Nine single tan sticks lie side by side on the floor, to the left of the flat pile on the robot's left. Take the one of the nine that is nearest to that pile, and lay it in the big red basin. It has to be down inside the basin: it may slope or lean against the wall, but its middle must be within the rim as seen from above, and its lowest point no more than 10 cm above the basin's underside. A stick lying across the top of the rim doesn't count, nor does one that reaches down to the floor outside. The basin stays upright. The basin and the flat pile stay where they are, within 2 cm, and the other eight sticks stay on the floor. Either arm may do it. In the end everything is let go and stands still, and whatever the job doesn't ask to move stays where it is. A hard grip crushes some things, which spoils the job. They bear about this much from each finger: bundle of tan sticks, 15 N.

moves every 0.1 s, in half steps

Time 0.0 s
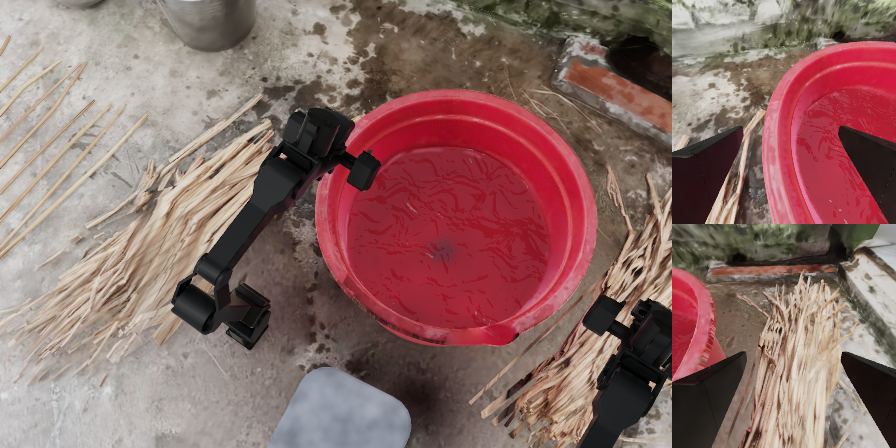C568 R633850348543563564583501444087 L506849434545563563582500442086

L478502524501496509460
L457504549503494518460
L431506573502490526460
L418508581501490532479
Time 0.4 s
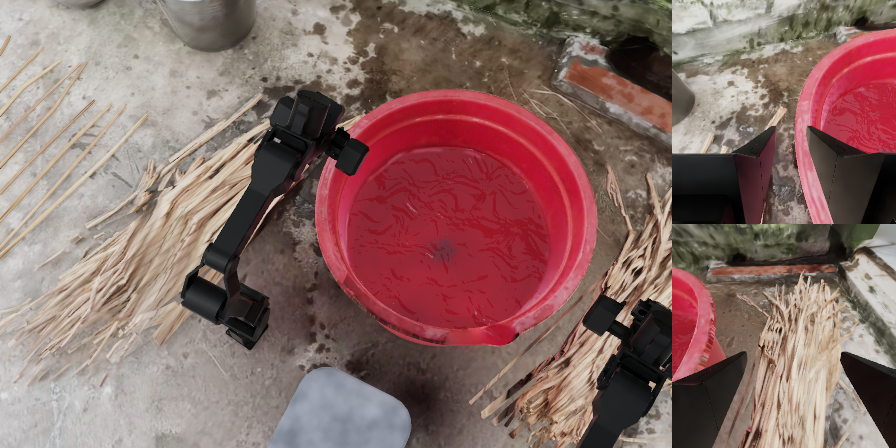C568 R633850348543563564583501444086 L497851444534568565583511446028

L400512584496490532500
L391514579494490532500
L383518572492490531500
L381520565492492531500
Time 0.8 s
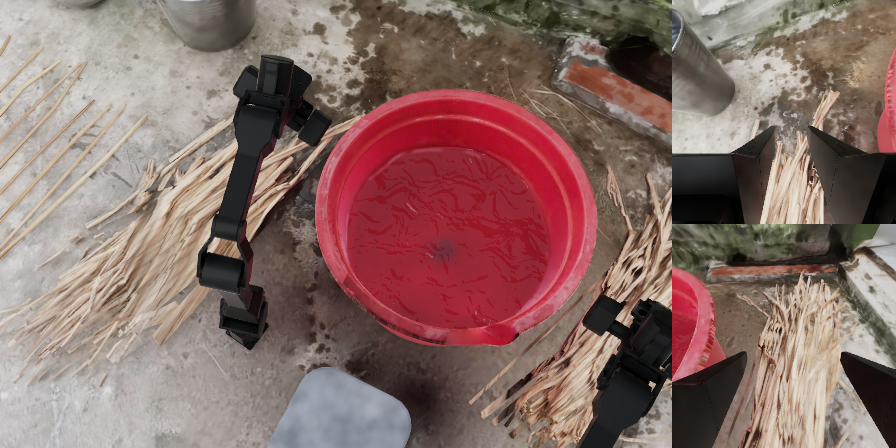C568 R633850348543563564583501444086 L475854460514576563583526450028

L378522556490494526500
L374522548488494526500
L371526537486494523500
L371528531485494520500
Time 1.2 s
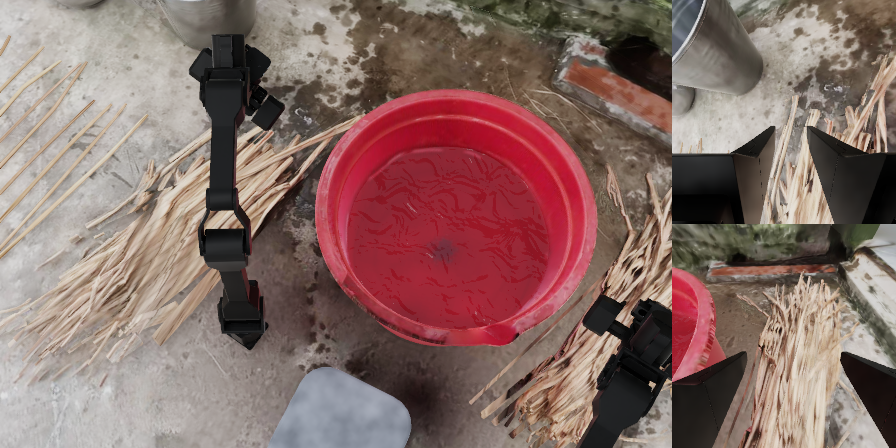C568 R633850348543563564583501444086 L453859468500582558580535451028

L369532522483494520500
L367532515484496518500
L367536504483496515500
L369538497483498514500
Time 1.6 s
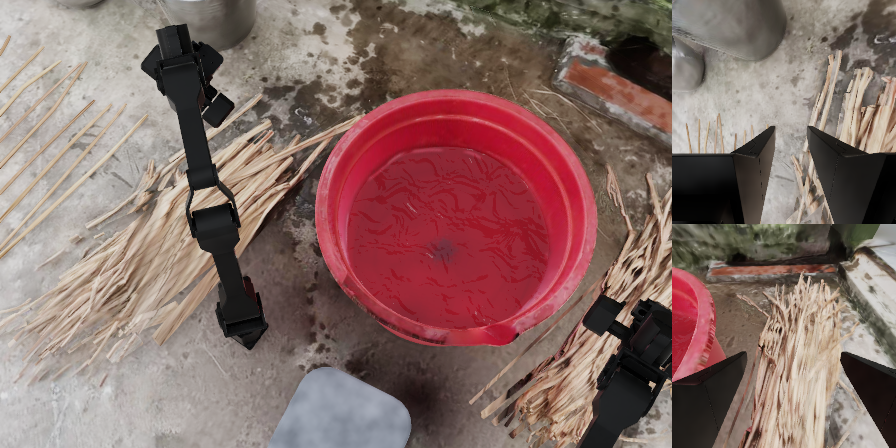C568 R633850347543563564583501444086 L423867471487588546577538449028

L372540487482498511500
L372544481481498509500
L374546473481498507500
L378546468484498505500
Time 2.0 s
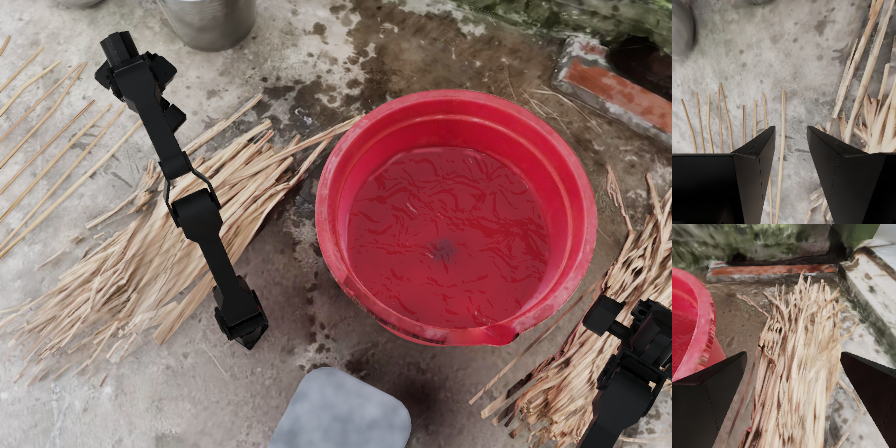C568 R633850347543563564583501444086 L397876467482592534575536445028

L380552460482500505500
L382554455482500503500
L388560448483500501500
L395562446484500499500
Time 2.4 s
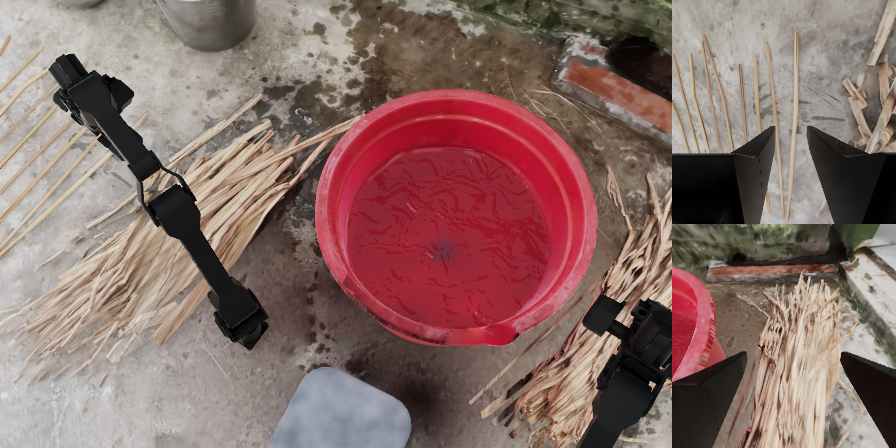C568 R633850347543563564583501444086 L377886458481595524575530441028

L406564445484500497500
L414564446487500496500
L431564453489500496500
L442560459491500495500
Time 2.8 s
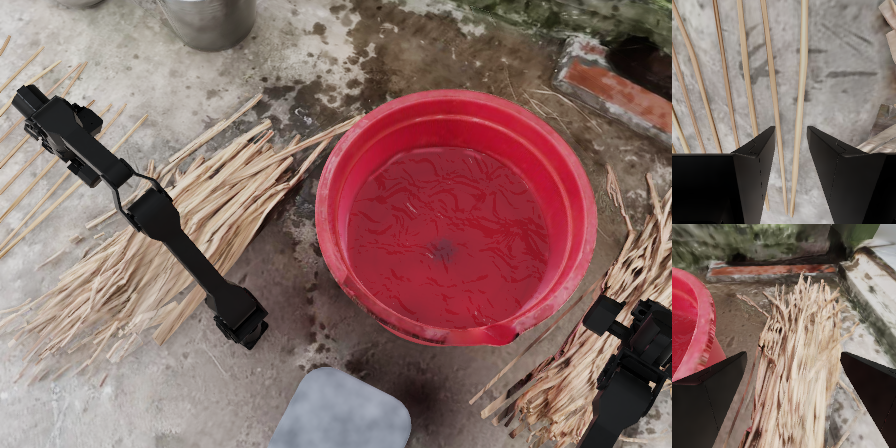C568 R633850347543563564583501444086 L359901447484598514576522438028

L457554470491500495500
L467548477495500496500
L483528488
L495510496
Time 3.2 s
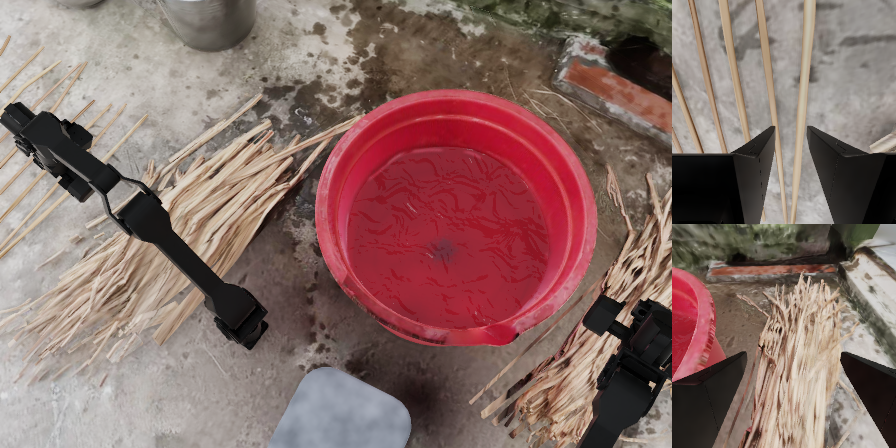C568 R633850347543563564583501444086 L354909442486598511576518438028

hold
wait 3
L504522499495502496500
L513544498490504491500
L511552497490504491500
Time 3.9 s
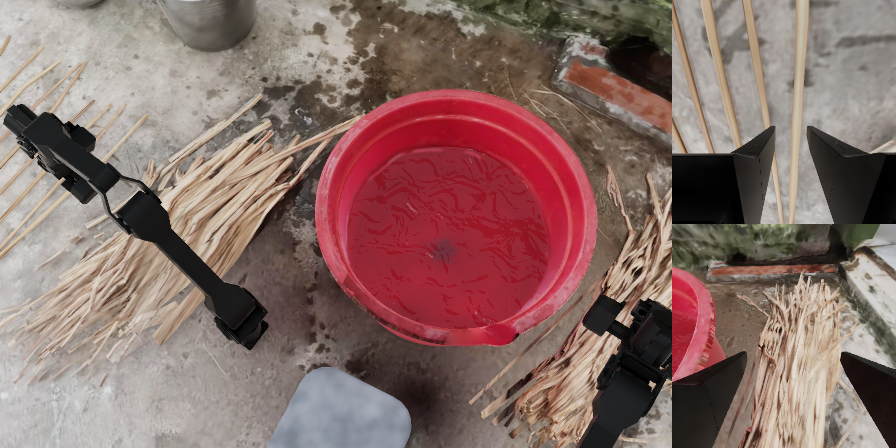C568 R633850348543563564583501444086 L355914442490599508576513436028

L507544498494502494500
L503530499
L503522499499500497500
L502512501
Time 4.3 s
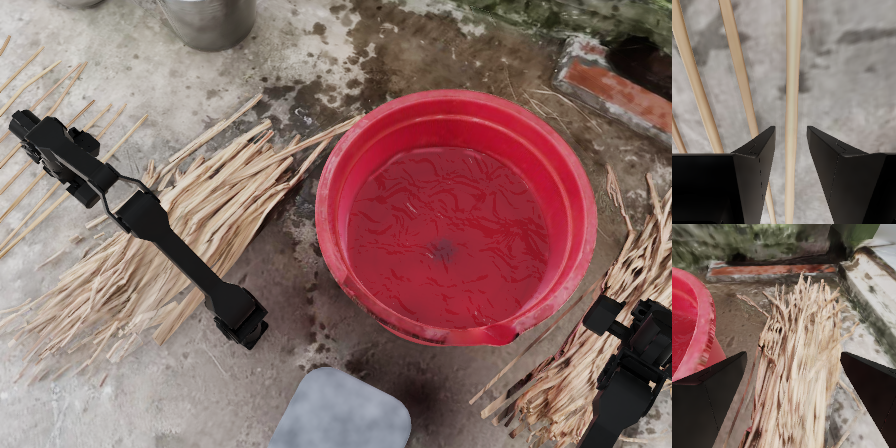C568 R633850348543563564583501444086 L356919442492600506576510435028

hold
hold
hold
L498500499500500500481
L498500499500500500481
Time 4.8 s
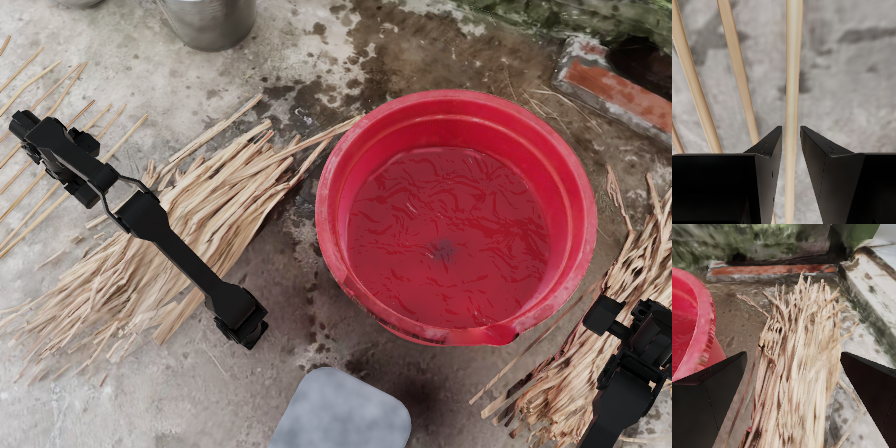C568 R633850348543563564583501444086 L356919442493600506576510435016

L500500500498502499493
hold
hold
hold
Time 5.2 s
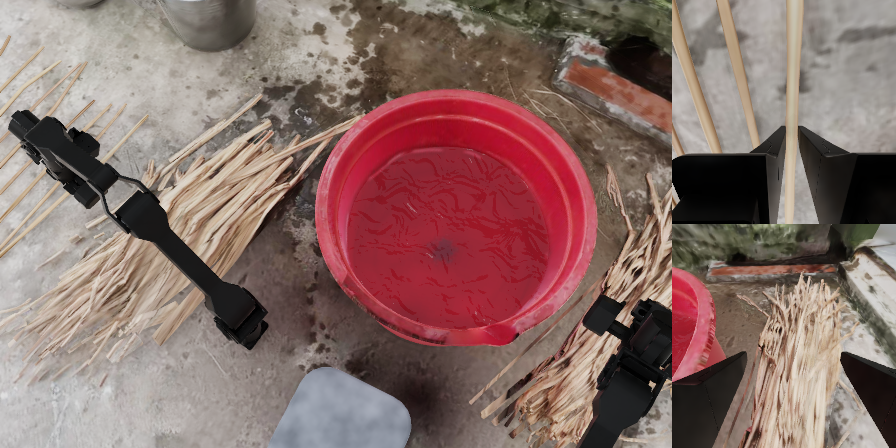C568 R633850348543563564583501444086 L356919442493600506575509435010

L503486499502500501500
L503472497
L506454495503500503500
L508442494505500506500
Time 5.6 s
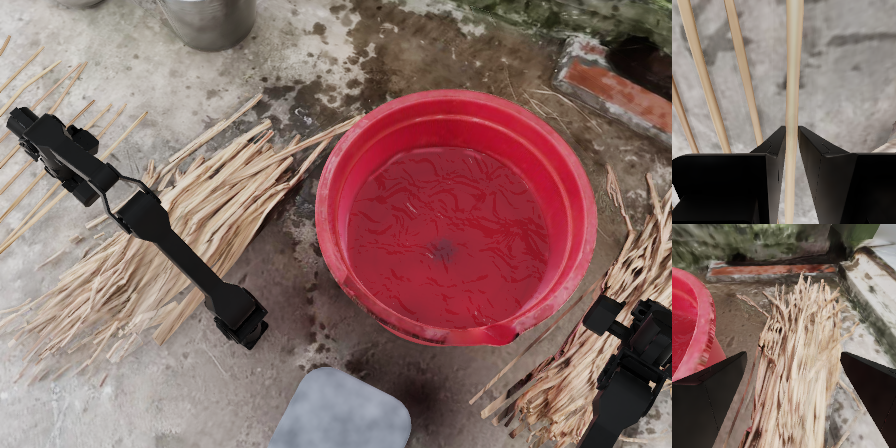C568 R633850348543563564583501444086 L357913441491599507575511435010

L509440492505500506500
L509444492
L506468495
L503488499
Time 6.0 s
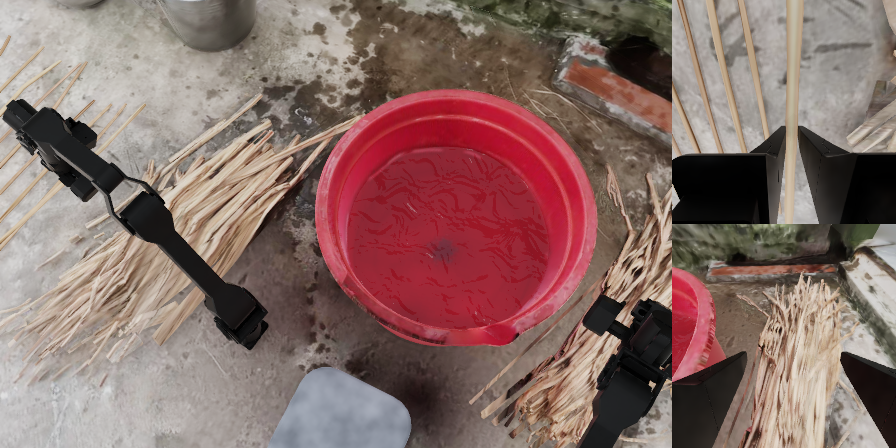C568 R633850348543563564583501444086 L358904440490599509575513435010

hold
hold
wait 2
L518468510505504506500
L536434520508508509500
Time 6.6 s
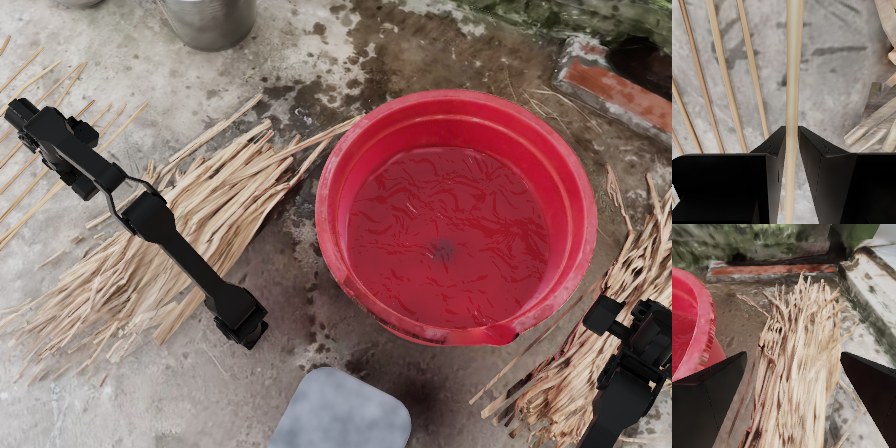C568 R633850348543563564583501444086 L360901441488599510574516434010

L561412538510516509500
L576404545509520511500
L591408550509524511500
L599414552510526509500
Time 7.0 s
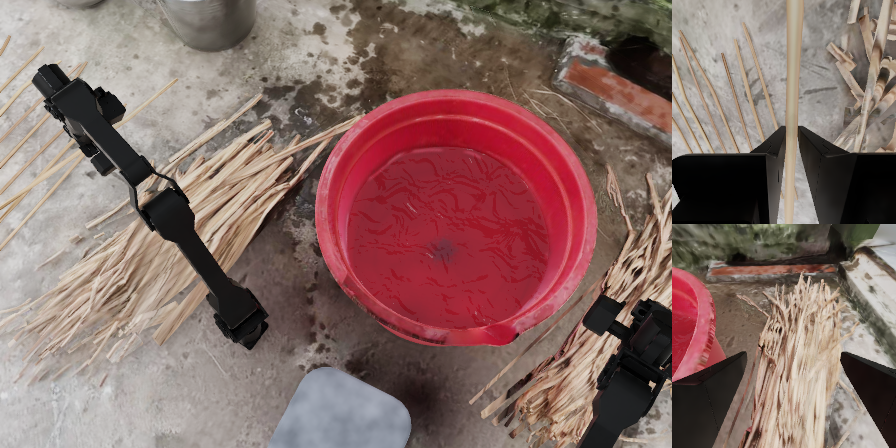C568 R633850348543563564583501444086 L375882451483597519562526426010

L605424552508530509500
L612428552510532509500
L617436549510534509500
L620440544510536509500
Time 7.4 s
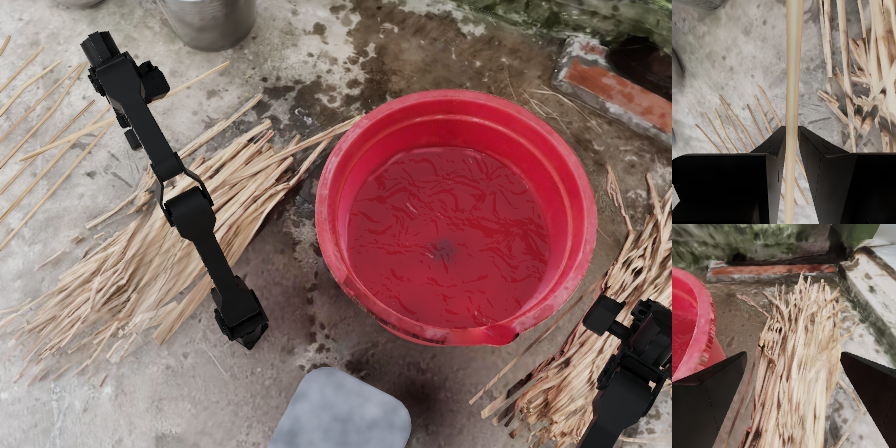C568 R633850348543563564583501443086 L398868461483594529542534416010

L626448540508538509500
L629452536508540507500
L631458531508540507500
L634458527508542507500
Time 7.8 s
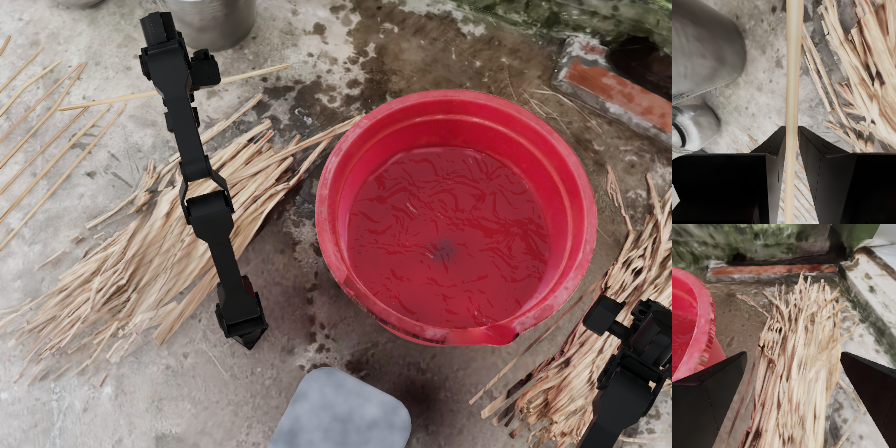C568 R633850348543563564583501443086 L424859468488591539516541410010

L635464517508542509500
L637466512508542509500
L637470505508544507500
L640474500508546507500
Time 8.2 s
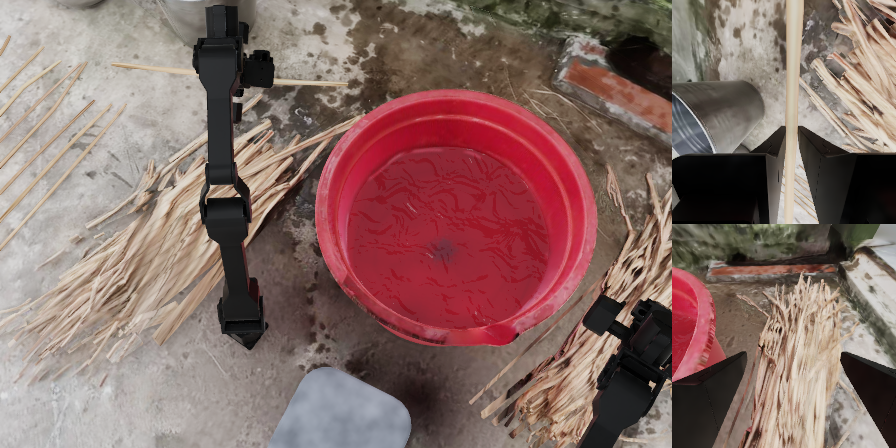C568 R633850348543563564583501443086 L451852470496588547486546412010

L641478492508546507500
L641482486506544506500
L639486479506546508500
L639488472508546509500
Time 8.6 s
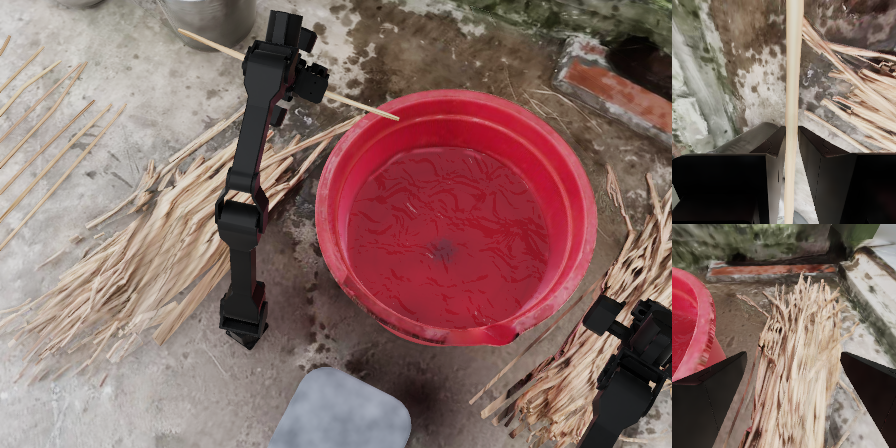C568 R633850348543563564583501443086 L480849467507586550457548423010

L637492463508546509500
L637496457506546506500
L631502451506546508500
L630504447508546509500
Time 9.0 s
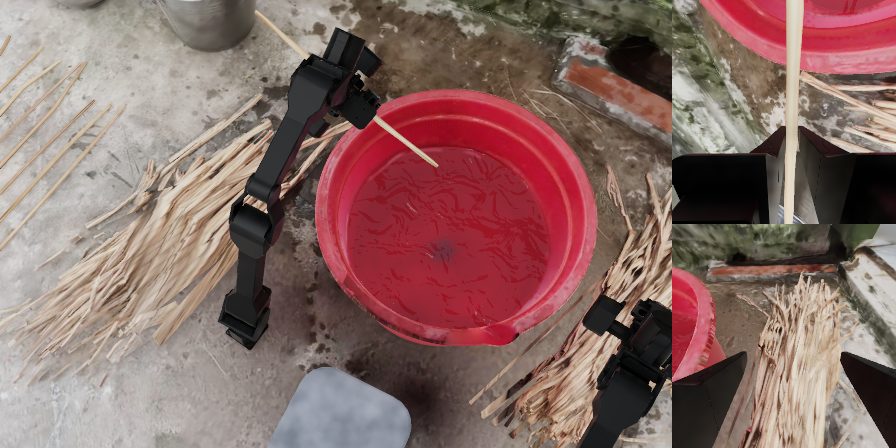C568 R633850348543563564583501443086 L507849458519584550433549444010

L626512439507546511500
L624518432507546511500
L618526426507544511500
L614532423508542513500
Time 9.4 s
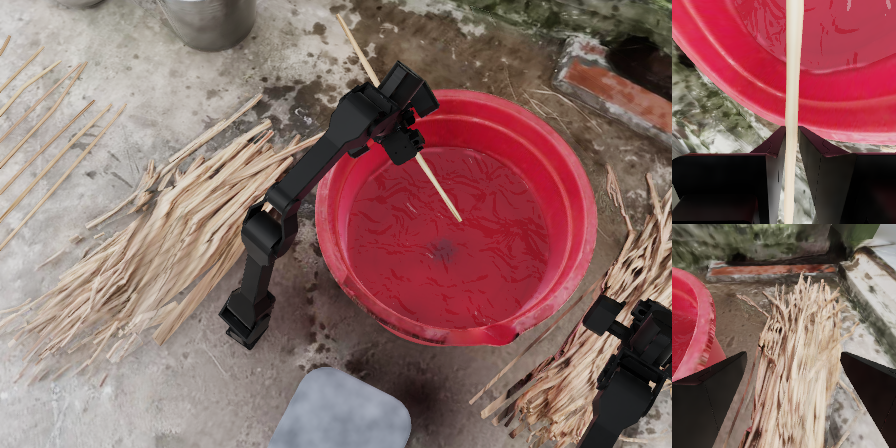C568 R633850348543563564583501443086 L531853444529584547416545470010

L605544418508540515500
L598550415508540515500
L587570416507536517500
L576580419507532519500
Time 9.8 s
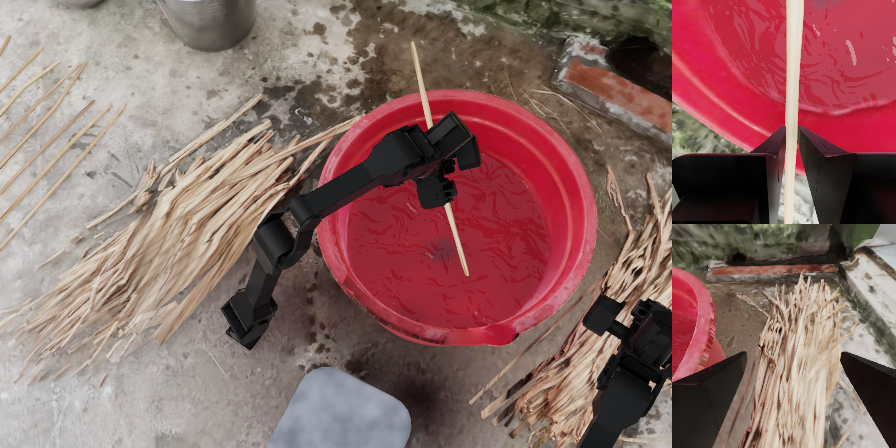C568 R633850348543563564583501443086 L550864427531585543407536496010

L553592431507522519500
L535592442506516514500
L515588461505508510500
L505580470504504508500
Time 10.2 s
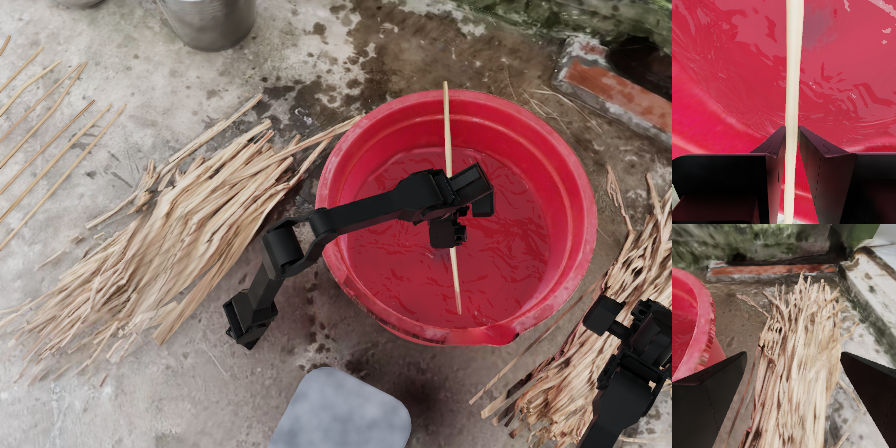C568 R633850348543563564583501443086 L556880417528586543404528507010

L498566480503502505500
L496554486
L495538490
L496524492
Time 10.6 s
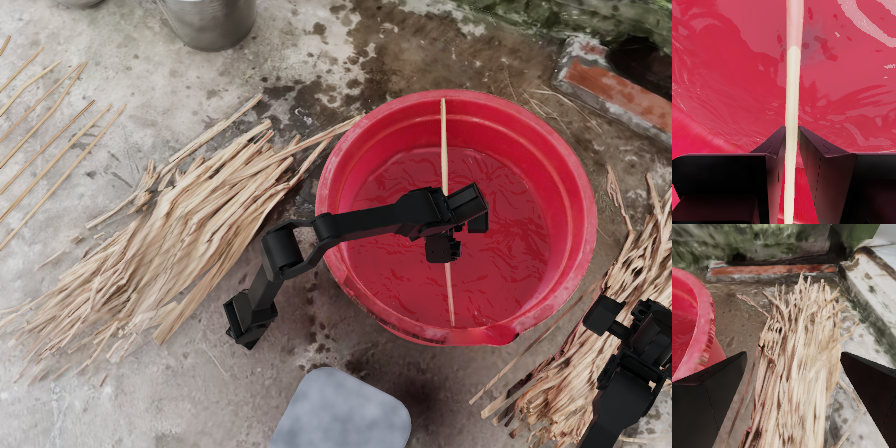C568 R633850348543563564583501443086 L555892414527586544404525508010

L499510497
hold
hold
hold
hold
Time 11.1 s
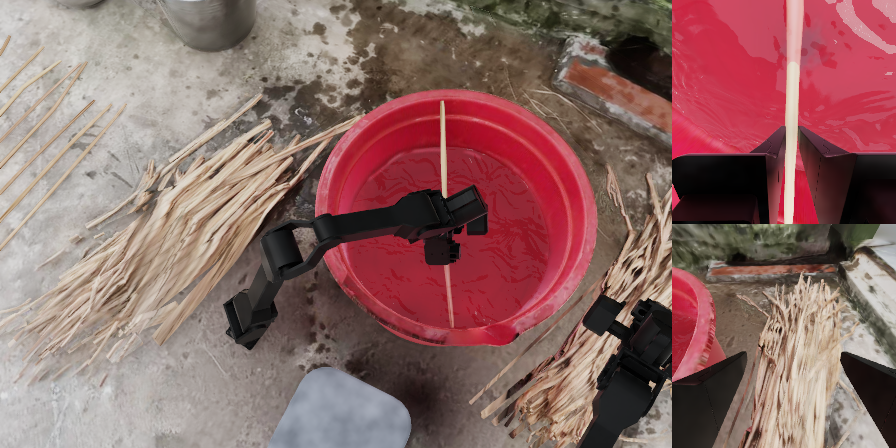C568 R633850348543563564583501443086 L555893413527586544404526508010

L500500500499500502530
L501500498499500502530
L500500500500500500518
hold
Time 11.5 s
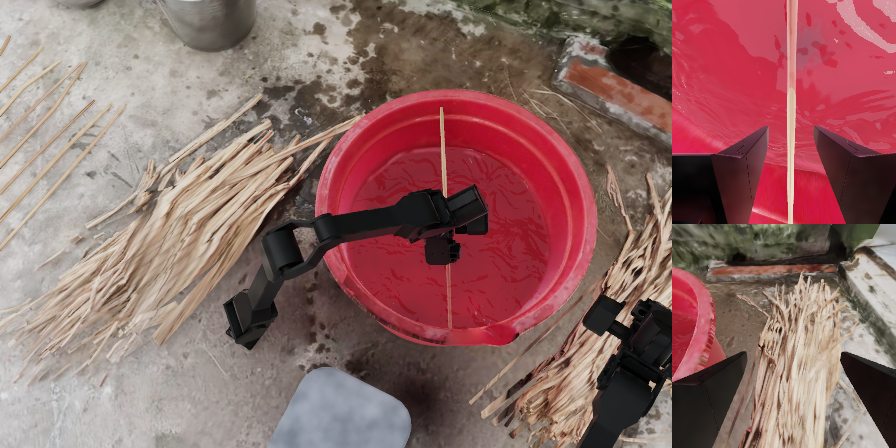C568 R633850348543563564583501443086 L555893413526586544404525508040

hold
hold
hold
L499470497
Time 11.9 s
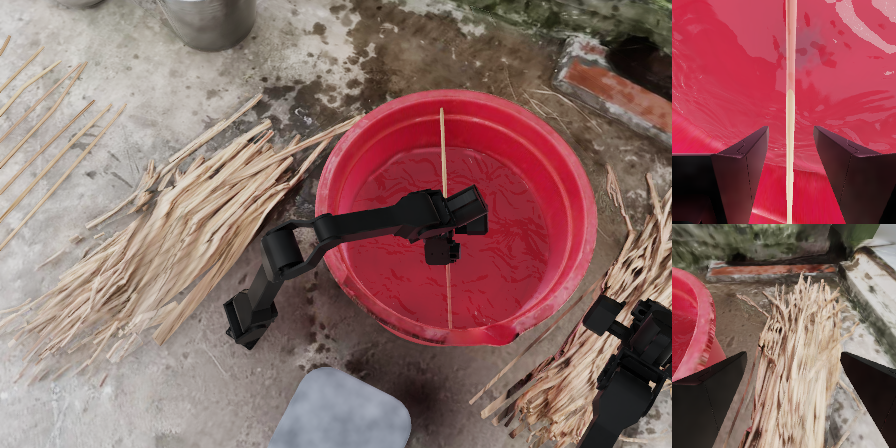C568 R633850348543563564583501443086 L555892413526586544404525508040

L497442497
L489410494
L482396490
L473394487
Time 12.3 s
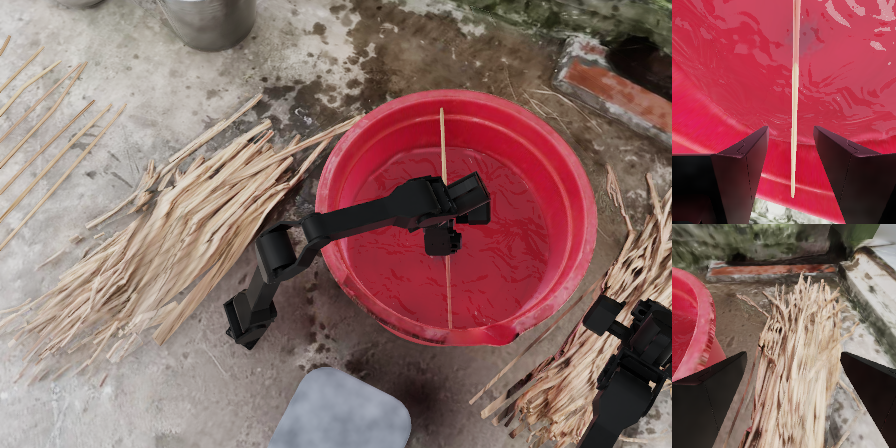C568 R633850348543563564583501443086 L552875412526586544404525508040

L469398484
L469414484
L471426485
L482460490
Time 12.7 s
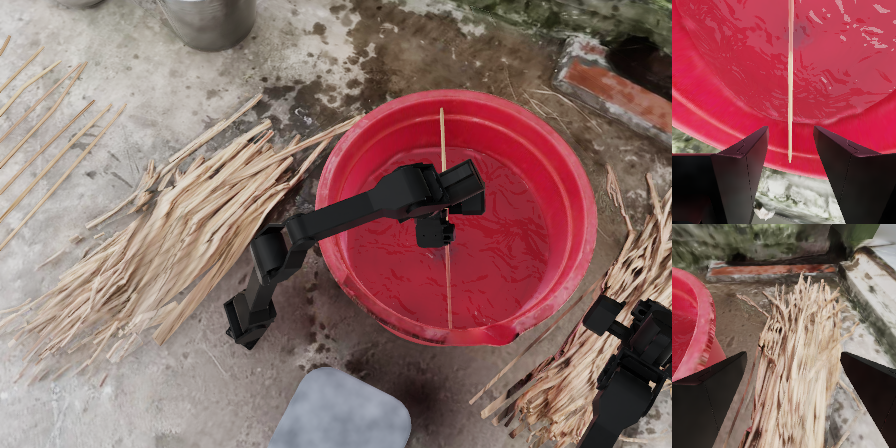C568 R633850348543563564582501443086 L547858409526586544404525508040

L495488496
hold
hold
hold
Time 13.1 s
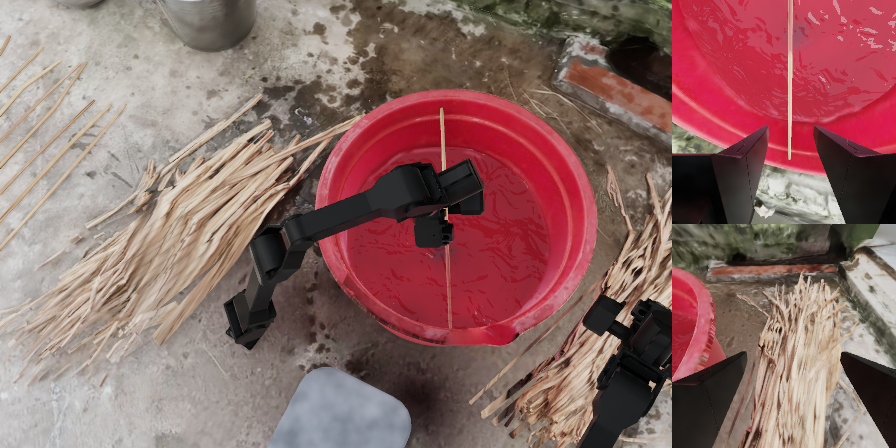C568 R633850348543563564582501443086 L547857409526586544404525509040

hold
hold
hold
hold
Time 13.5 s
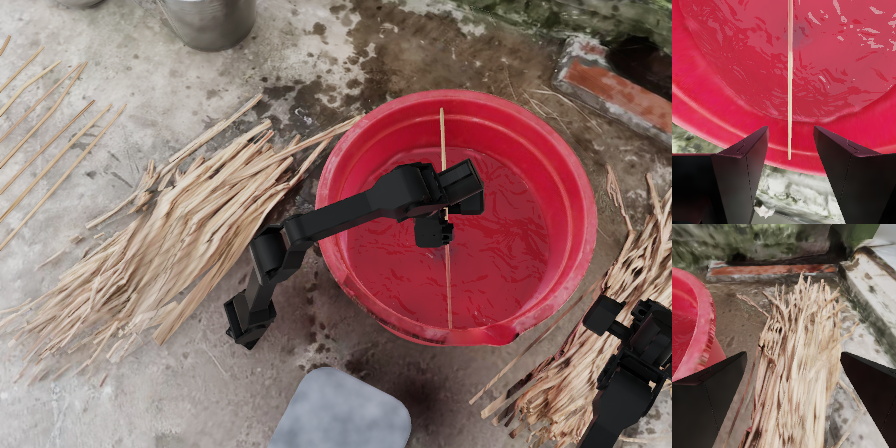C568 R633850348543563564582501443086 L547857409526586544404525508040

hold
hold
hold
hold
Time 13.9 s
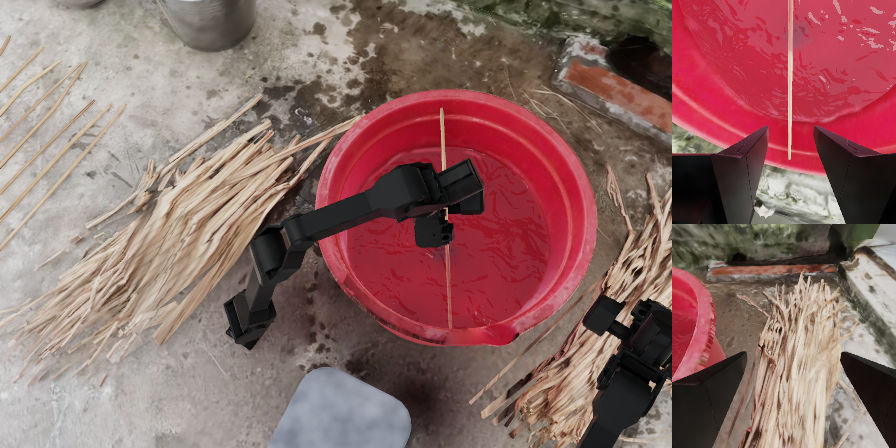C568 R633850348543563564582501443086 L547857409526586544404525508040

hold
hold
hold
hold
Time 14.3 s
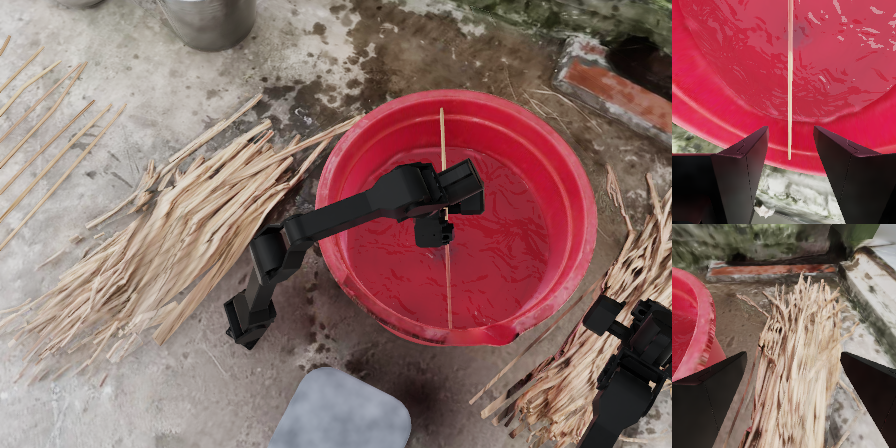C568 R633850348543563564582501443086 L547857409526586544404525508040

done
